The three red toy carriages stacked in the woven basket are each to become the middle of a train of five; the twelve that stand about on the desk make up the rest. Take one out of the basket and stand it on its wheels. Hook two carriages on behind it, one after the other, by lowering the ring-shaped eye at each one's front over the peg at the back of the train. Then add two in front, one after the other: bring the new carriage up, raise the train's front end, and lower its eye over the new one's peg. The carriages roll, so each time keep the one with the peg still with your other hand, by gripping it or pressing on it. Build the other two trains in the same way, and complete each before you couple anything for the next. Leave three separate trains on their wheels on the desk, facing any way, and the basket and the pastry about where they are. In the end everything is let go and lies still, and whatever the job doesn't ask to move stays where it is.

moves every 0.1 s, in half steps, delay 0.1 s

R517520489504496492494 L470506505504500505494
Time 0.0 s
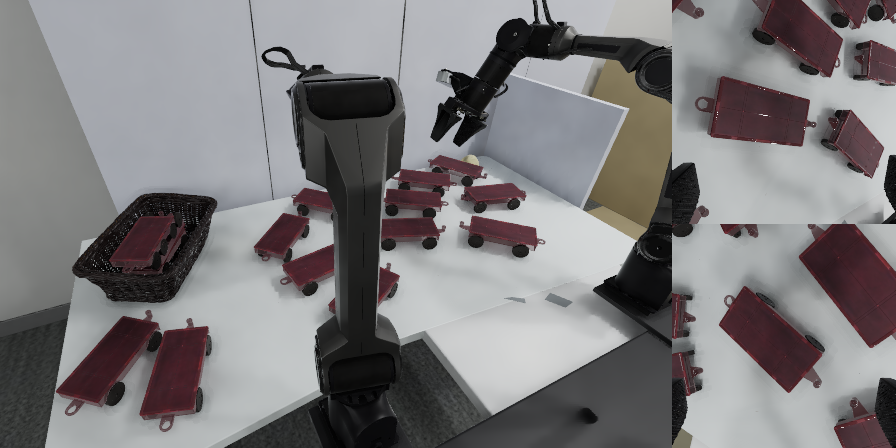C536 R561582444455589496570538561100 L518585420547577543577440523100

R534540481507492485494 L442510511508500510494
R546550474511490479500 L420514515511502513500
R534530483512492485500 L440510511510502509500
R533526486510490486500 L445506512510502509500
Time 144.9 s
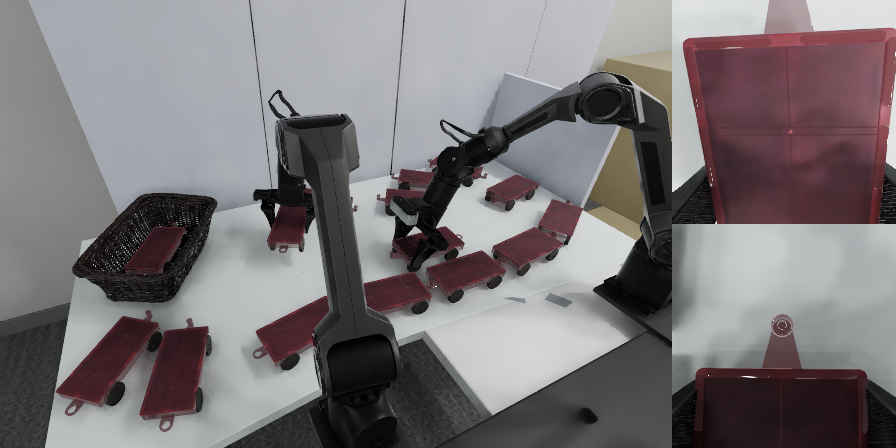C536 R538635408461591482462502593074 L473626422491600502599509493074

L532486477500450500490
L532486477500450500490
L532486477500450500490
L532486477500450500490
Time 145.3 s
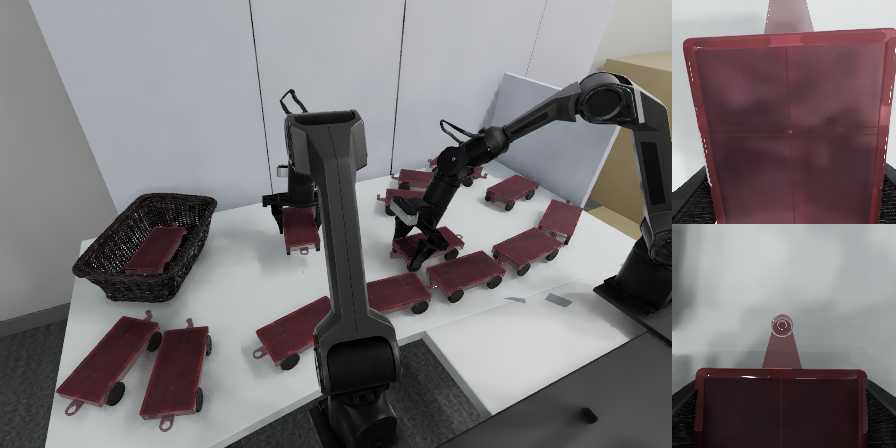C536 R538635408461591482462502593074 L478626419490600499598510520074

L531486476500450500490
L531486476499450498490
L531486476499450498490
L533486475499450498490
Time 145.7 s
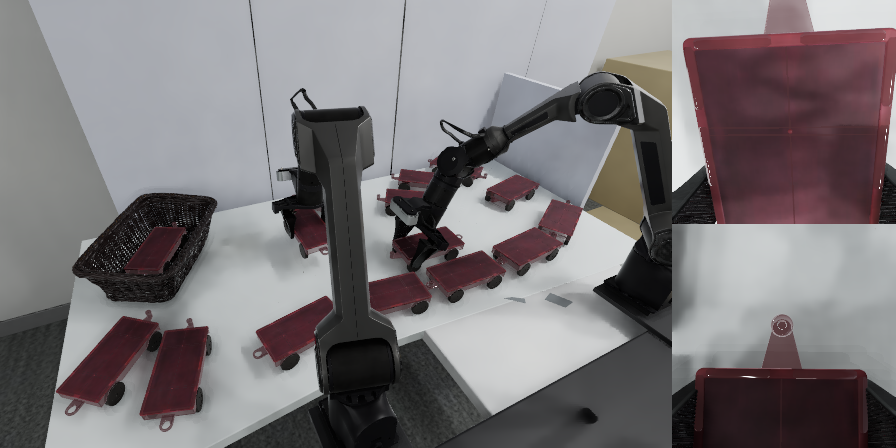C536 R538635408461591482462502593074 L483625417491600497589510546074

L535486474499448498490
L535486474499448498490
L535486474499448498490
L535488474499448498490
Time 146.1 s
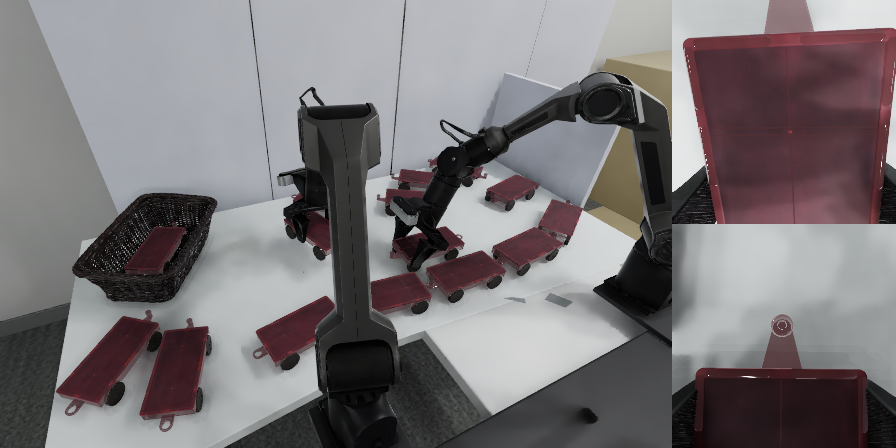C536 R538635408461591482462502592074 L488624414491599494573510568074

L536488472499448498490
L536488472499450498490
L536488472501450497490
L535488472501448497490
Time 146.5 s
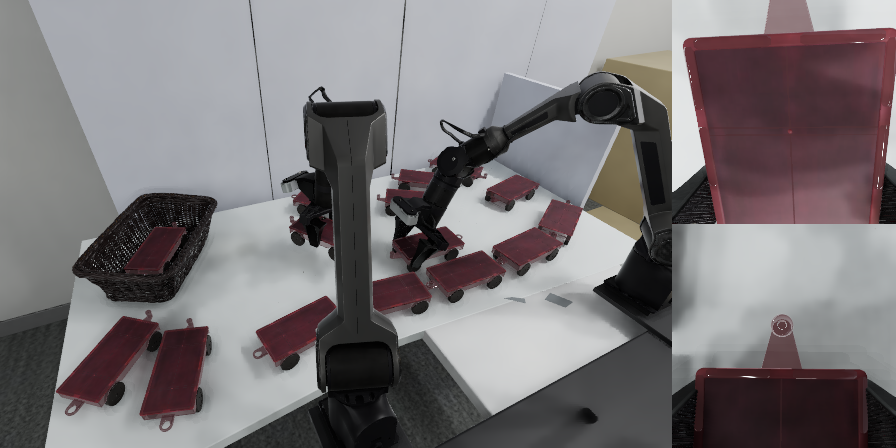C536 R538635408461591482462502592074 L493623410493599493552510585074

L535488472499448496490
L534490477501448497490
L535490474499450498490
L535490472499450498490
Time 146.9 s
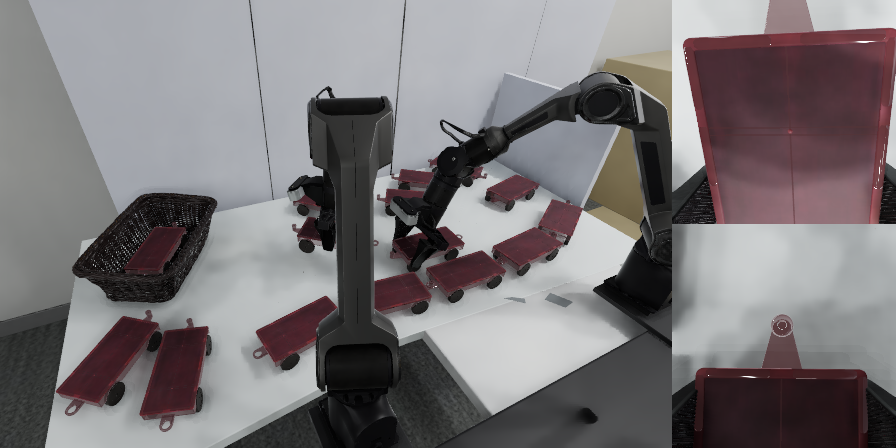C536 R538635408461591482462502592074 L498623407495599491526510596074

L535490474501450497490
L535488472501448497490
L533488475501448497490
L534490477501448497490
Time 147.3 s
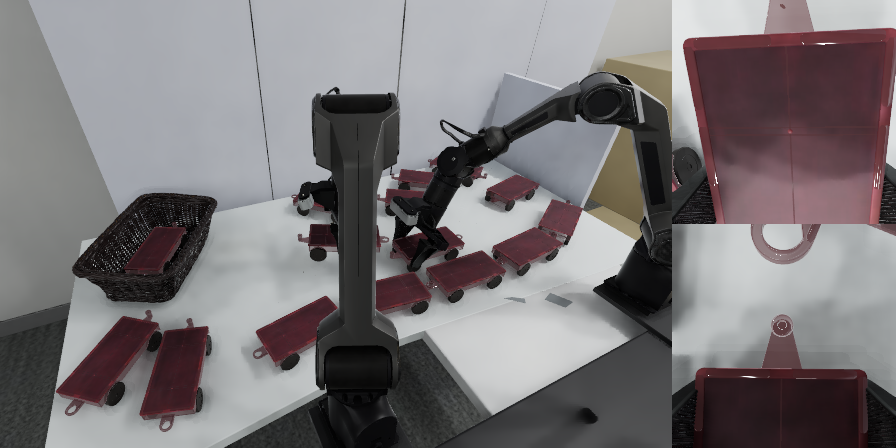C536 R538635408461591482462502592074 L503622403497599490499510600074

L530500478501454497490
L527510480501460497490
L519508487501472497490
L512510491501484497490
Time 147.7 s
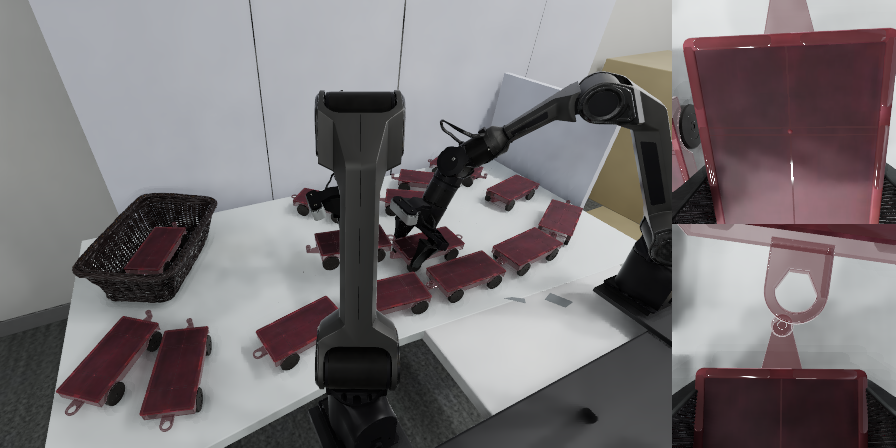C536 R538635408461591482462502592074 L508623400500599490476510597074

L507510495501492497490
L505514496
L505514496
L504516494
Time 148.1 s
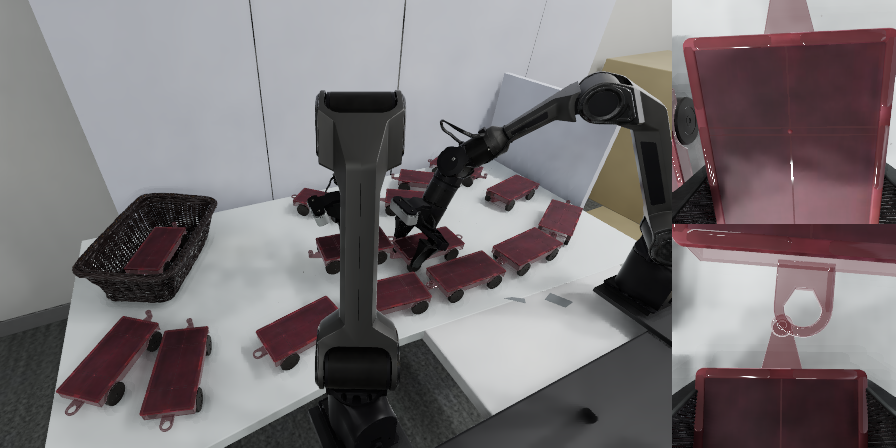C536 R538635408461591482462502592074 L508625400500600491472508596074

L504518494
L504518494
L504512494
L504506492
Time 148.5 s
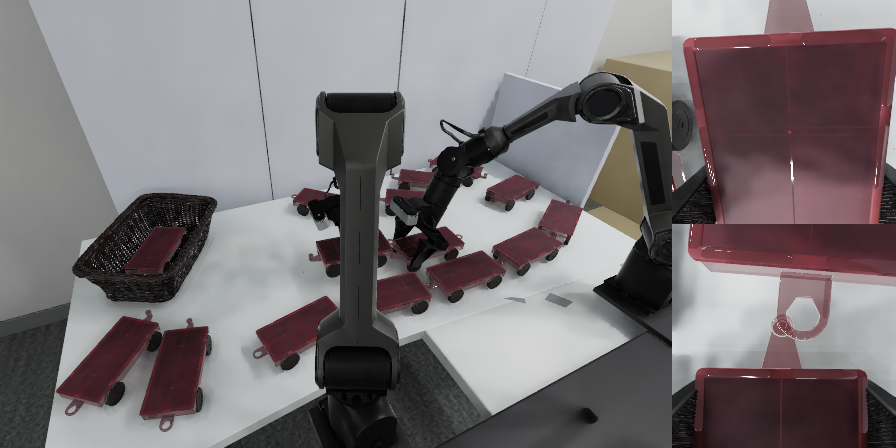C536 R538635408461591482462502592074 L508627400500600492472508596074

L505504492
L504502492
L504502494
L504502494
L504502494
L502502495
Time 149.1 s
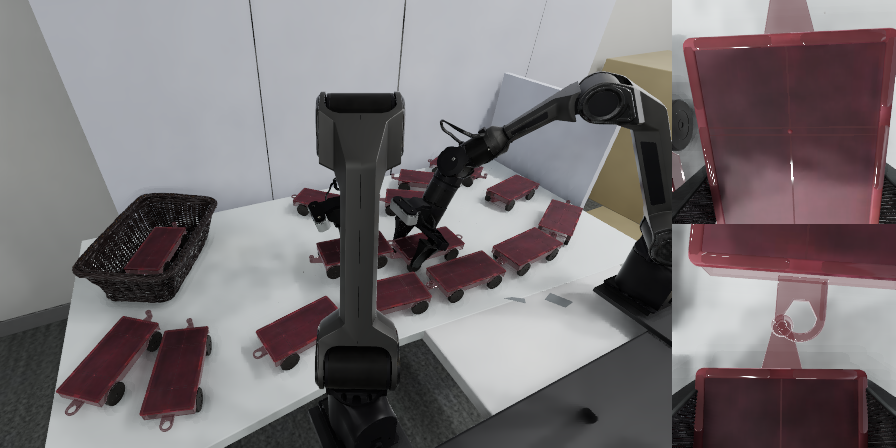C536 R538635408461591482462502592074 L509627399501600491471509595074

hold
hold
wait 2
L502504495
L503510490
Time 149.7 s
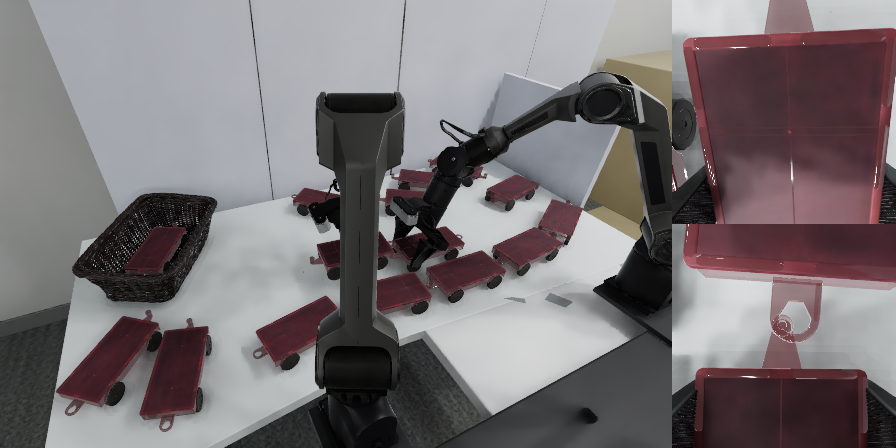C536 R538635408461591482462502592074 L509628399501600491471509595074

L504514492
L502518499
L501512504
L501506502
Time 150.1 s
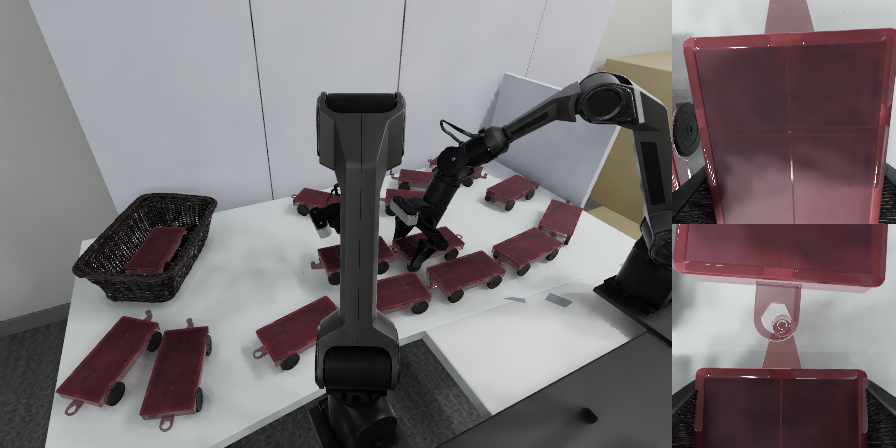C536 R538635408461591482462502592074 L509630397501600490471510595074

L501506502
L501508502
L499510503
L499512503
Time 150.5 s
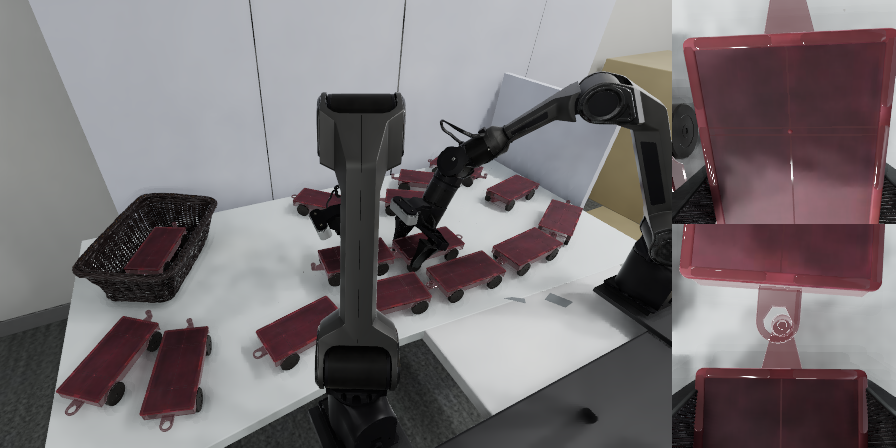C536 R538635408461591482462502592074 L509631397501600491471509595074

L498512501
L498512501
L500512500
L499514503
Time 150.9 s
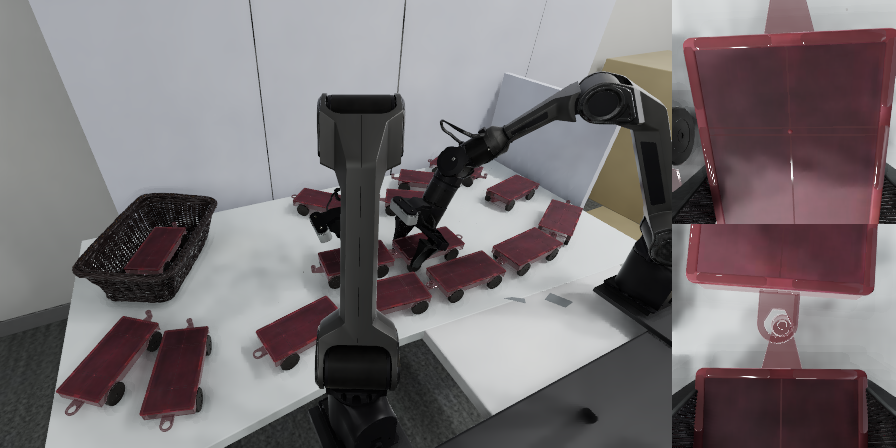C536 R538635408461591482462502592074 L509633397501600491471509595074

L499514503
L498516501
L498512501
L498508501
